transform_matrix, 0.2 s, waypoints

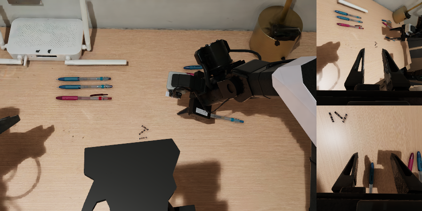R 374 -124 66, 26 47 -85, 95 -28 14, 54. L 299 235 216, 60 -65 -47, -26 -71 66, 30. Camera -11 7 851, 44 -8 -90, -13 -99 3
right matrix: 0.170 0.951 0.259 0.374 0.841 -0.277 0.465 -0.124 0.514 0.138 -0.847 0.066; gripper: 0.054
left matrix: 0.757 -0.257 0.600 0.299 0.274 -0.710 -0.649 0.235 0.593 0.656 -0.467 0.216; gripper: 0.030

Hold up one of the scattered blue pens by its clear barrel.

right matrix: 0.235 0.948 0.216 0.369 0.829 -0.312 0.465 -0.152 0.508 0.070 -0.859 0.064; gripper: 0.055
